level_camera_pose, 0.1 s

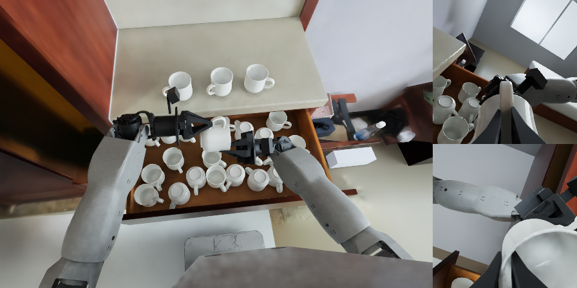R 25 581 240, -90 -39 -21, -7 -34 94, 9. L -20 527 294, 99 7 11, 13 -51 -85, 9. Base. Head -6 66. Camera 897, 0 92 40, 100 0 0
R506645310410461479493466594009 L495632324599507511513449415009 B500500500 E500500

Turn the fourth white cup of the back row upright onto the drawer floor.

R507646310409463479492467594000 L495632324599506511512450415000
